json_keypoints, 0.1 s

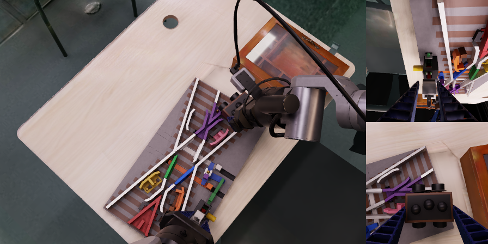R 421 -366 88, 50 11 -86, 21 -98 -1, 80. L 232 -131 91, 20 -42 -88, 89 45 -2, 33. Camera 169 -56 1024, 29 -16 -94, -48 -88 0
{"right": {"points": [360.8, -378.9, 191.0, 410.7, -316.6, 88.4, 431.3, -414.5, 87.7]}, "left": {"points": [208.5, -80.2, 197.4, 256.0, -119.1, 90.9, 208.3, -143.2, 91.8]}}

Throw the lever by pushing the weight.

{"right": {"points": [360.7, -378.9, 190.8, 414.8, -336.6, 88.1, 427.0, -394.4, 87.7]}, "left": {"points": [207.0, -74.6, 207.7, 255.0, -113.2, 101.2, 206.4, -137.8, 102.1]}}
